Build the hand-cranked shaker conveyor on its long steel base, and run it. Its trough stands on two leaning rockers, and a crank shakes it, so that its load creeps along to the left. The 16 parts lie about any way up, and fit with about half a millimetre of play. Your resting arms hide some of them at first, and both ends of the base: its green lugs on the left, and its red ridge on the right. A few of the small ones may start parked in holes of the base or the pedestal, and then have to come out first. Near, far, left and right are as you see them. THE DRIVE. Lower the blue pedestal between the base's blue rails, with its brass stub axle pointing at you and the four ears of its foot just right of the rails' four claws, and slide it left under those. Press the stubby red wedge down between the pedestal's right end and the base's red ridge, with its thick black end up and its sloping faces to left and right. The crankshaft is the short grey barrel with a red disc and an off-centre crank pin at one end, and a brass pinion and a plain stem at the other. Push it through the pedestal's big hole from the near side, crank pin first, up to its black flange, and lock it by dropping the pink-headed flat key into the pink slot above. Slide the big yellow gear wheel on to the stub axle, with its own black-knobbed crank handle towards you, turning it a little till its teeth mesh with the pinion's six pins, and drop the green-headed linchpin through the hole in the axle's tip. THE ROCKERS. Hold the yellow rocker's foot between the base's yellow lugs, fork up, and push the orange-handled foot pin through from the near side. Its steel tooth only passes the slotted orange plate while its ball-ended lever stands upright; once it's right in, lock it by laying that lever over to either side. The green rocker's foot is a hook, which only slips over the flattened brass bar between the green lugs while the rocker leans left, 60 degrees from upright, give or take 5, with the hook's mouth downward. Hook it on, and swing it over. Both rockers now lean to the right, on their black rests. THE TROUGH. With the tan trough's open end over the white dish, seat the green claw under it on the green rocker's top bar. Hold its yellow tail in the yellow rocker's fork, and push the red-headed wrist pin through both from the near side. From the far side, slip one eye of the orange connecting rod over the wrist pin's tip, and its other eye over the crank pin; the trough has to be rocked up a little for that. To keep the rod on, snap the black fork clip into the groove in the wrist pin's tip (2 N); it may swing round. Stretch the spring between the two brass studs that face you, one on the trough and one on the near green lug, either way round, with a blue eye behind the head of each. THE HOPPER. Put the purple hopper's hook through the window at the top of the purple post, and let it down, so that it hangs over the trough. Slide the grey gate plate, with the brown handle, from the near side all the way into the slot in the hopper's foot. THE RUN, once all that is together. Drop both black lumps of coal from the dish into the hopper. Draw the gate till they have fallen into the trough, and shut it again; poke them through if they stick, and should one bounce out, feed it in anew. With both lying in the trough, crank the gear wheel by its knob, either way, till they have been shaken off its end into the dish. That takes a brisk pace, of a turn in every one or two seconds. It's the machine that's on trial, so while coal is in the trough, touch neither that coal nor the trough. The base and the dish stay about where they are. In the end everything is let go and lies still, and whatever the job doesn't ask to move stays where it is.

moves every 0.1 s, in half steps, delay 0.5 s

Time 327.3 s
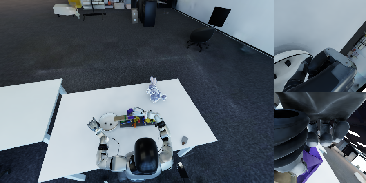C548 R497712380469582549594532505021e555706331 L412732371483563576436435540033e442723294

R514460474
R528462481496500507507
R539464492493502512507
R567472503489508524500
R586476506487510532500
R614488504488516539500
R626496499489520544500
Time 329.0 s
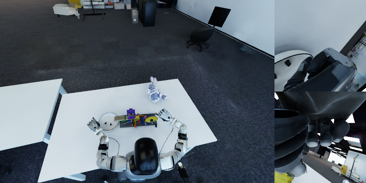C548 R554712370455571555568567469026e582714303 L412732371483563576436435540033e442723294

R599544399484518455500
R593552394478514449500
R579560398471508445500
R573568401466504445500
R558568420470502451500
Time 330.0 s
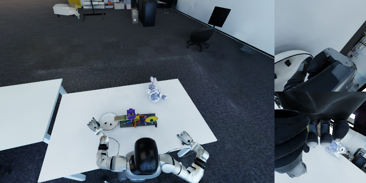C548 R593734332508590542579521442026e586709270 L412732371483563576436435540033e442723294

R505508491
R506508489
R506508489
R506506489
R506506489
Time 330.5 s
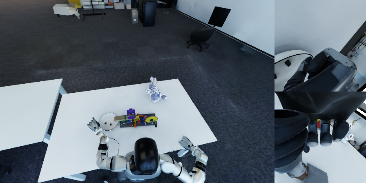C548 R597742327522591535580504440026e585706265 L412732371483563576436435540033e442723294

R504504493
R504502497
hold
hold
hold
hold
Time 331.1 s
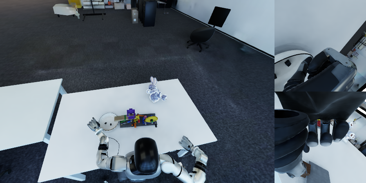C548 R597743326522592534580503440026e585706264 L412732371483563576436435540033e442723294

R500506500
R502512501499498497500
R503516504
R504518505499498497500e508482507
R503512504e509474505
R501510507
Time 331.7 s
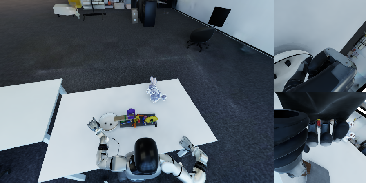C548 R598744326522592533580503440026e586705265 L412732371483563576436435540033e442723294

R501510510
R502514508
R502510505
R503512504e506486510
R504512505e508484511
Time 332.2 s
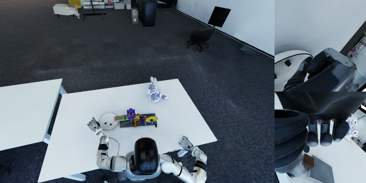C548 R598746326524592532581500441026e586703266 L412732371483563576436435540033e442723294

R503508506
R500506504
hold
hold
R500500500
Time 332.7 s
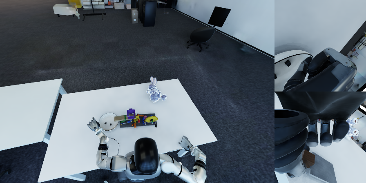C548 R599749327524592532581499441026e587703267 L412732371483563576436435540033e442723294

hold
hold
hold
R498500504500500500492
R497500505501500503492
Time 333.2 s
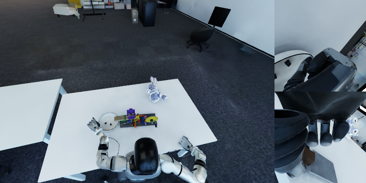C548 R599750327524591533581500441026e588702268 L412732371483563576436435540034e442723294

R495502504
hold
R498500499500500500480
R500500500500500500480e502490501
R499498502500500500487e502490501
R499498502502500501487
R502500501502502501487
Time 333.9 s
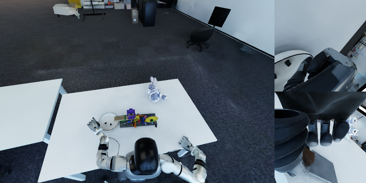C548 R599750328523591533580501441023e588702268 L412732371483563576436435540034e442723294

R502488501
R501476498
R499454502
R497438505
R498452508
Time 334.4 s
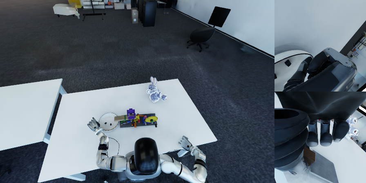C548 R599750328523592533580502441017e588700268 L412732371483563576436435540034e442723294

R498472508
R497490505
R498496504
hold
hold
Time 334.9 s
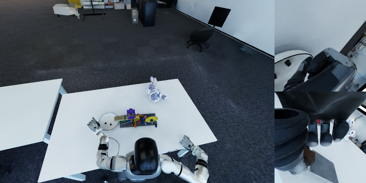C548 R599742327523592532580501440017e588697267 L412732371483563576436435540034e442723294

hold
hold
hold
R493472512506500506490
R486442526512500511490
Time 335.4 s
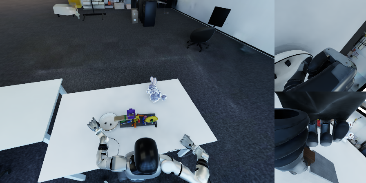C548 R599741328523591533580502440017e588696267 L412732371483563576436435540034e442723294

R463420559528506524490
R445412586540512536490
R422420601543514546490
R408434600536514552490
R391448590523504554490
R379454582515494552490
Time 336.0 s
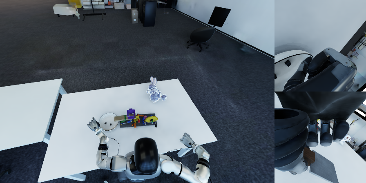C548 R597734332518590539579510440017e588696268 L412732371483563576436435540034e442723294

R370460565505482544490
R363462554500476537490
R359464536494470527490
R354464525491464520490
R352470507489460508490
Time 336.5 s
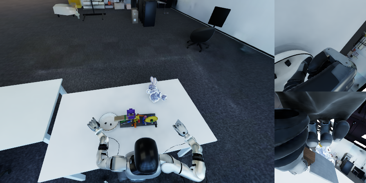C548 R577718355491579561565551444017e589701276 L412732371483563576436435540034e442723294

R352472496488456500490
R352482475490454490490
R351484464493452480490
R352492446499450465490
R354498438504450456490
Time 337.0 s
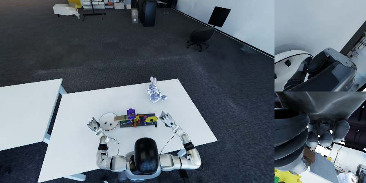C548 R542704364461573555567564463017e588703295 L412732371483563576436435540034e442723294

R370520433510456444490e426492596
R382538433519462437490
R411558453525476438490
R433570472528486445490
R461580497524498456490
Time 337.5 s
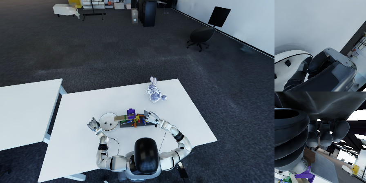C548 R513699356457580541585552488017e581704313 L412732371483563576436435540034e442723294

R475582509523502467490
R489570517519506478490
R495556518515506485490
R497528514511504492490
R493506508509500496490
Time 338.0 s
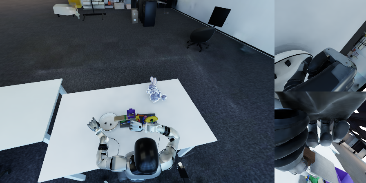C548 R494711346483588545598514510017e567703327 L412732371483563576436435540034e442723294

R492494502507498499490
R493490501506498501490
R492490502508498502490
R492490502506498501490
R493492501506498501490
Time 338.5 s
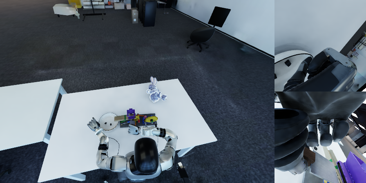C548 R494723348495586550600502507017e563707328 L412732371483563576436435540034e442723294

R496494500
hold
hold
hold
hold
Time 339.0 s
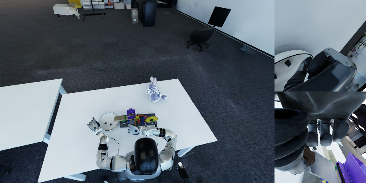C548 R493722348495585552600502507017e563707328 L412732371483563576436435540034e442723294

hold
R500498504
R499498511499496502490
R498500515
R500502512
R503500506
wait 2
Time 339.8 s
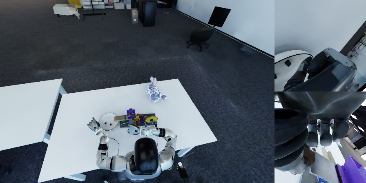C548 R492721349493584553600503509017e563707328 L412732371483563576436435540034e442723294

hold
hold
R503500504
R503502506498502499490
R503502504
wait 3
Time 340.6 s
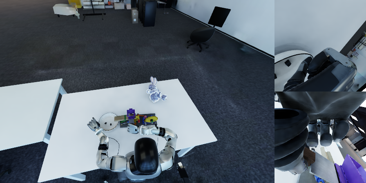C548 R492722350493584553600503509017e563706328 L412732371483563576436435540034e442723294

R501500503
R499500506
R500500512
R499500513
R498500508
R499500506
hold
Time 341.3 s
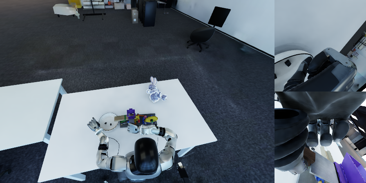C548 R493722352494585553600502508017e563706329 L412732371483563576436435540034e442723294

hold
hold
hold
R501500503
R502500505
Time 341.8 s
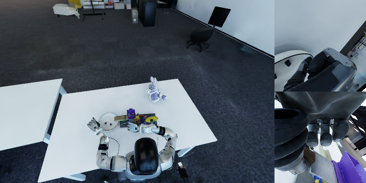C548 R492722353493585553600502509017e562705329 L412732371483563576436435540034e442723294

R500500512
R500500516
R499500513
R499500513
R500500516
R499500513
R499502513501502498490
R500502516
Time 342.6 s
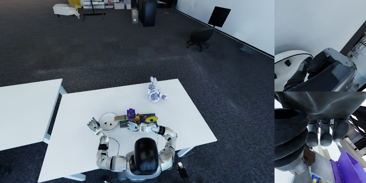C548 R492721355493585552600503509017e562704329 L412732371483563576436435540034e442723294

R501502514
R501502514
R500502516
R500502516
R500502516
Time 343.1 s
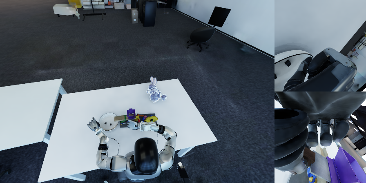C548 R492721358493585552600503508017e561703330 L412732371483563576436435540034e442723294

R500502516503502499490
R500502516
R502502517
R501500519
R500500516
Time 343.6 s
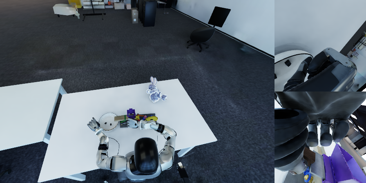C548 R492721361493585552600503508017e560702331 L412732371483563576436435540034e442723294

R502500517504502497490
R501500519
R502500517
R502500513
R503500506
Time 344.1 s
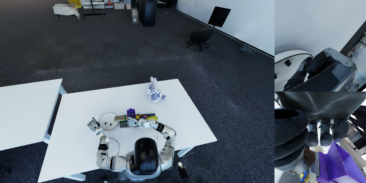C548 R491721364493585552600503508017e559702331 L412732371483563576436435540034e442723294

R502500505
R503500504
R503500504
R503500504
R503500506
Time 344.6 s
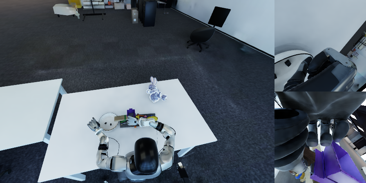C548 R491721366493585553600503508017e559701332 L412732371483563576436435540034e442723294

R503500504
R503500504
R503498504500502500514
R503498504500502500514
R503500504500502500511
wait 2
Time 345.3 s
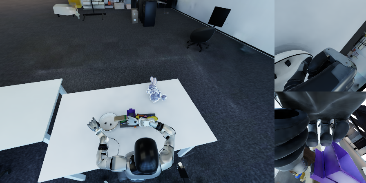C548 R491721366494584553600502508017e558701332 L412732371483563576436435540034e442723294

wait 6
L511504504493506492492
L523508508485510485492
L552516513472520468500
L573524513463526459500
L592530503454532454500
L601536492448534453500
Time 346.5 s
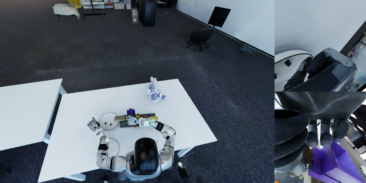C548 R492721367495584554600502507023e558701332 L412732371484564575436436541033e442722295

L594534483453530461500
L582532479458526468500
L563530480470518476500
L549526486476514482500
L530518491485508490500
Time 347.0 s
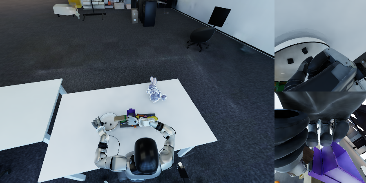C548 R492721367495584554600502507023e558701332 L427737373517582554433469568030e440719296

L515508497494504494500
L505502498
hold
hold
hold
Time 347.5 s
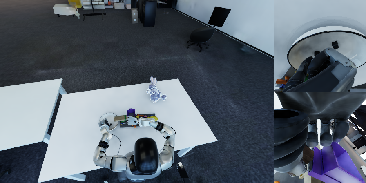C548 R492721367495584554600502507023e558701332 L440742369537588531441497580030e439717298

hold
hold
hold
hold
L503504504
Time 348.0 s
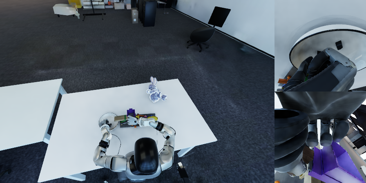C548 R492721367495584554600502507023e558701332 L440743369538587530441498580030e439717298

L506510506
L508514507
L506514506
L503512506
L502514508
L503514506
L505514507
L505512507
L503510506
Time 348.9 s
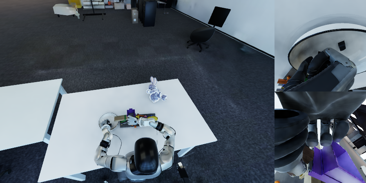C548 R492721367495584554600502507023e558701332 L442745370539587530441499580030e440718299

L501506503
hold
hold
hold
hold
